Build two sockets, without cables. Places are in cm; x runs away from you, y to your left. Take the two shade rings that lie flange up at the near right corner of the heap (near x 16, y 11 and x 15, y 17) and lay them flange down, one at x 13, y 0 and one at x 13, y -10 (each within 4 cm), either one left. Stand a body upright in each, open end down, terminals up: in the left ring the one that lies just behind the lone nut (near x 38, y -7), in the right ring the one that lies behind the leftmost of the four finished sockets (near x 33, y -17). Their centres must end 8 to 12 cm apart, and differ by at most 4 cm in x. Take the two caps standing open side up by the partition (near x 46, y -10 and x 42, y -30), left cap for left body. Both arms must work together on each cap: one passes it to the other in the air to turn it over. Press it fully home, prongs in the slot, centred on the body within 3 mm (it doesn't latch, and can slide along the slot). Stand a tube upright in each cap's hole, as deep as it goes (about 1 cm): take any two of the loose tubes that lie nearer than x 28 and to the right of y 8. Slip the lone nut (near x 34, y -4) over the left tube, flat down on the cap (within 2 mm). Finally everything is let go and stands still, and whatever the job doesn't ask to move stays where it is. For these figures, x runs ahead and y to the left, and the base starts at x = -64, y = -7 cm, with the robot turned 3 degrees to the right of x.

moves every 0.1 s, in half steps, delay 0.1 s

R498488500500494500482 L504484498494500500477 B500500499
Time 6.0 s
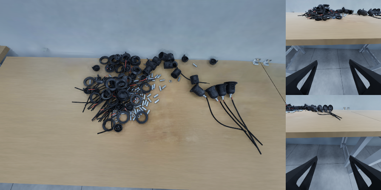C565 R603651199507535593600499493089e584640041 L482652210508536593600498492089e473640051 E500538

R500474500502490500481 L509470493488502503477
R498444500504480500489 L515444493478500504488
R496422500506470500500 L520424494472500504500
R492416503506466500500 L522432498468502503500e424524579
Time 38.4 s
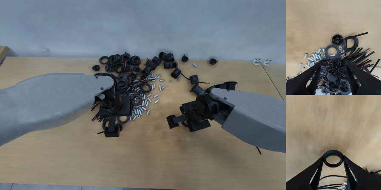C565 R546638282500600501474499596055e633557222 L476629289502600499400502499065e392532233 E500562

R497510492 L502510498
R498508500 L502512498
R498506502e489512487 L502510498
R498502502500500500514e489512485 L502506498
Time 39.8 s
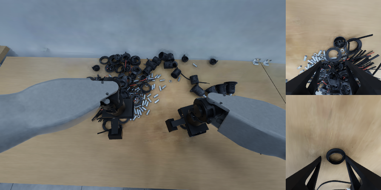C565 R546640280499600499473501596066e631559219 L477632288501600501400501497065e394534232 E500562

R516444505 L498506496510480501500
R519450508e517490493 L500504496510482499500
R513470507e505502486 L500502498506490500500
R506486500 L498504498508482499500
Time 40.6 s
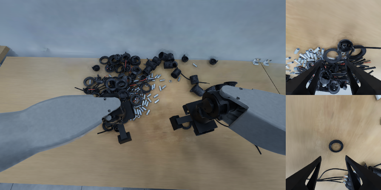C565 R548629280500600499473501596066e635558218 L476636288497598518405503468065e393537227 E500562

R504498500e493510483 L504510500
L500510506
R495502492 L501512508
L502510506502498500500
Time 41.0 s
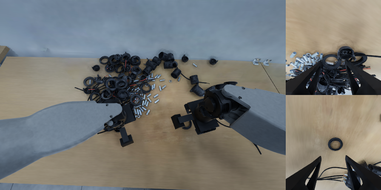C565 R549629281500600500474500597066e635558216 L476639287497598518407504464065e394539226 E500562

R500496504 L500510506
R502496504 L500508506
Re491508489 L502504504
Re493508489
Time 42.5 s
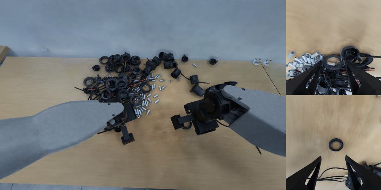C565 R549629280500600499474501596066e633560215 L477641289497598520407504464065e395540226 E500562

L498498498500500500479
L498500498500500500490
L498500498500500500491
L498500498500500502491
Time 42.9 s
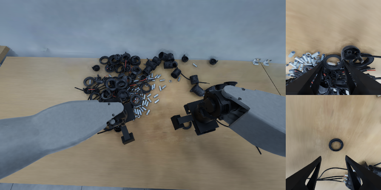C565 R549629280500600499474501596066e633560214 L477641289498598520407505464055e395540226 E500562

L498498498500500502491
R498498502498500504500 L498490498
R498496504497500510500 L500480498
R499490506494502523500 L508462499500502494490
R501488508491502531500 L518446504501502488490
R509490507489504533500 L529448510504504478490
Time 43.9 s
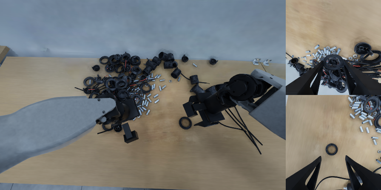C565 R546623284462592490475500597066e636561207 L487631290522595524410529469055e391536224 E500562

R505490510489504537500 L552474504503506462490
R503490510489504537500 L551470510505504461490
R501490510487504537500 L551472510505504461490
R501490512487504537500 L549476506505504461490
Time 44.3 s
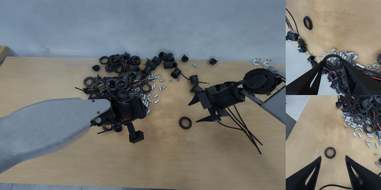C565 R547620287439578484477502597066e636562204 L499626291549584525420554475055e390535222 E500562

R497486512489504537500 L551476506505504461490
R497486512489504537500 L553474508503506462490
R497486512487504537500e467518495 L553474510503506462490
R497486514487504539500e464520499 L559470511505504459490e523532490
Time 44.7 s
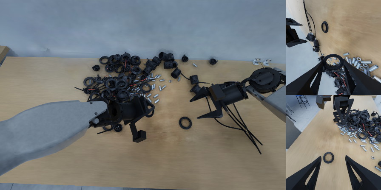C565 R548617290421558480478504598066e633564203 L507622291570567525436574480055e391537220 E500562

R493486513489504539500 L559472509505504459490e527536490
R495486512489504539500 L560476501505506459490
R497486512487504539500 L558480499505508463490
R497486516487506539500 L559476505505506461490
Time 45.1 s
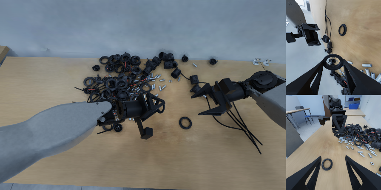C565 R548614292408532478479506597066e626567204 L518617293587543525460590484055e395544219 E500562

R498484518489506537500 L557472509505506461490
R495490512494504523500e494496519 L539482507504504478490
R491492509495502516500e503492518 L535484507504502482490
R497488508497500512500 L535478507504504478490
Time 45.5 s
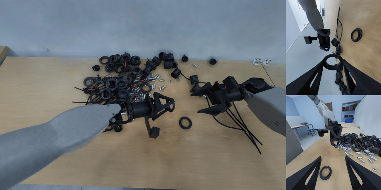C565 R547613294403511479480509598066e621570205 L526615294594524523479597487055e402549220 E500562

R502484518499504514500 L533482507502504478490
R497492510499504510500 L527484508503502484490
R488494505499502506500e507492511 L525482506503502488490
R484496501e515488513 L521482506503502488490
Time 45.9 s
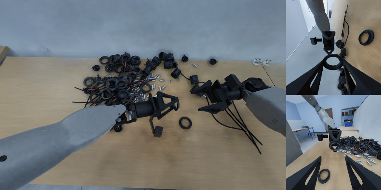C565 R546611295402502480480508598066e620569208 L531612294597510521492599489055e407553221 E500562

R490496503 L519484506503502488490
R499490510500504502500 L519486506503502488490
R499492508 L519484506503502490490
R494496502e511490509 L514486505501502494490
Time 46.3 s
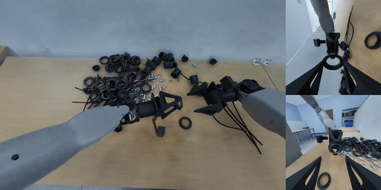C565 R543611294402501479479509597066e621568209 L533611294598503521499600490055e409555221 E500562

R492496503e515488511 L510486503
L506488505
R507492509 L504490506
R507492507 L504490506
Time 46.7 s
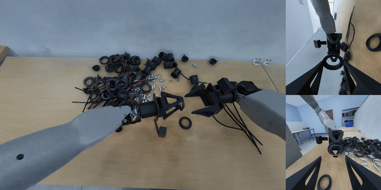C565 R541612293402501479479510597066e623568209 L535611294598501520501600490055e410556221 E500562

R504494506 L504488506
R502498504 L504488506
L502492504
L500494502
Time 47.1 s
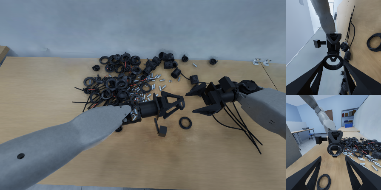C565 R542611294402501479480509597066e623567210 L535611294598501520501600490055e411556222 E500562

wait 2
R490496501
R480496502
R466498499
R452496498
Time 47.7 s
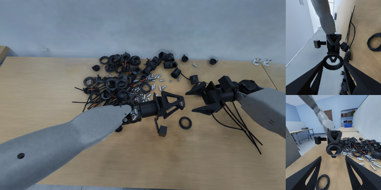C565 R541611295402501481481509598066e622567210 L535611294598500520502600491055e411556222 E500562

R451496494
R459498491e493498507
R477500494e503496508
R492498497
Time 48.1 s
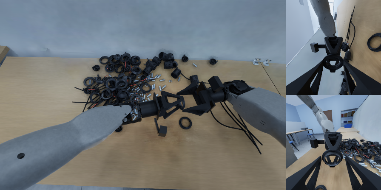C565 R532611294402500480480509598066e620568211 L535611294598500520502600491055e411556222 E500562

R504496502
R504498502
R502498500500500500478
R500498500500498500478
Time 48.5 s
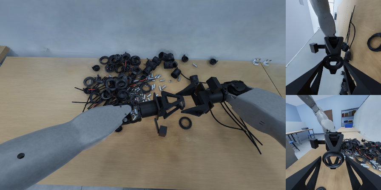C565 R532611293402501480480509598062e620568211 L535611295598500520502600491055e411556222 E500562

R500498500500498500487
R500498500500500500490
R500498498500500500490
R500500498500500500490
L500500498500500500514
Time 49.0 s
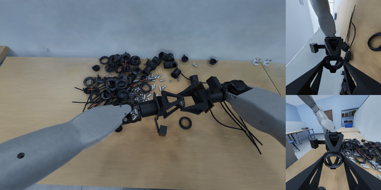C565 R532611294402501480480509598055e620568211 L535610295598500520502600491055e411556222 E500562

L500500500500500500513
L500498500500500500509
hold
hold
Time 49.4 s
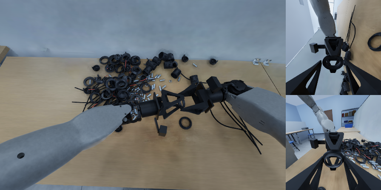C565 R532611294402501480480509598055e620568211 L535610295598500520502600491066e411556222 E500562

hold
R504498502 L490500499
R508498501 L480500496
R510500501501500494490 L457500496496496500500
R514504501503500490490 L438500499492494501500
R510512495506498477490 L426506506482486502500
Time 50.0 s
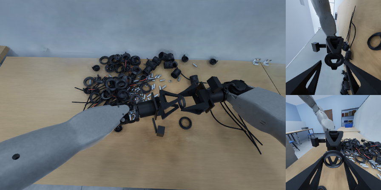C565 R533611294402502480480509598055e621568211 L532609294598500520502599490066e408555221 E500562

R499516492509496467490 L427506518472480500500
R491516489511494463490 L431506520468476501500
R489514491511496463490 L437506519468476501500
R491514493511498463490 L439508519468478501489
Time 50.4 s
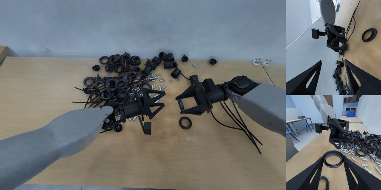C565 R532615292406525479480507598055e627565211 L518611298594505533505596472066e401550216 E500562

R491516491513496463490 L440508523468478501489
R491516491513496461490 L454506528468476501494
R489514491511496463490 L472506530468476501500
R489512493511496463490 L494508529468476501500
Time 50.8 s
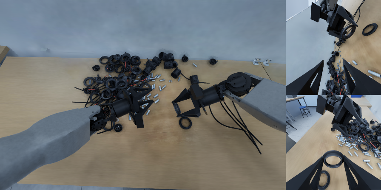C565 R530620290415549480480505598055e630562212 L509612303589513544510588454054e396547213 E500562

R489516493513496463490 L509508531468476501500e513514491
R487514493513496463490 L517504531468476499500e519520492
R487514493511498463490 L520506528468476497500
R488512495511498463490 L520510526468478499500
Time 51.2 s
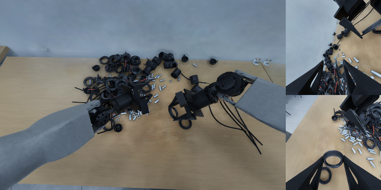C565 R528625287435574482478504597055e631561216 L507614312578527556520574436054e398548212 E500562

R486512497513496463490 L519510531468478499500
R480510496513496463490 L519504535470476499500
R480508496513496465490 L519504535470476499500
R480508496513496465490 L521502534468478499500
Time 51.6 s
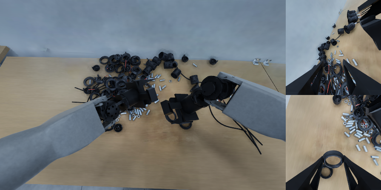C565 R526630285458590488477502597055e629560222 L510619317568541560532558425054e402552213 E500562

R482508498511496465490 L521502534468478499500
R480508498511496463490 L525500536468476499500
R480508502513496463490e451500540 L531502536470476497500
R478512504511496469490e450506528 L545504532470478497500
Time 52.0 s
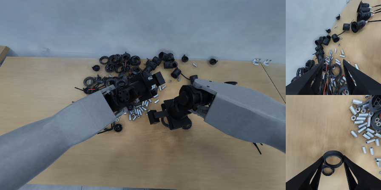C565 R524633282485599494474502597055e623559229 L513620323558555560545540420054e409557217 E500562

R478520500510498475490 L553506532468478499500
R487532493505498486490 L559504531468478499500
R494536501503500494490 L561500533468478497500
R499526508e480520478 L561502533468476497500e593536528
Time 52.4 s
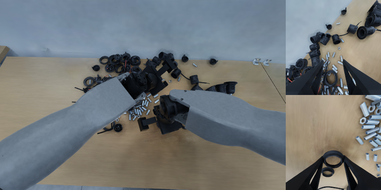C565 R521638281499600498472501596055e615560233 L520623329549567556556525421054e420562221 E500562

R502522502e484520473 L561504533468476497500e599532530
R497514490498500500514 L563508529470478497500
R493506487496498500514 L562508527474482496500
R496500496498500500512 L550514526482488498500
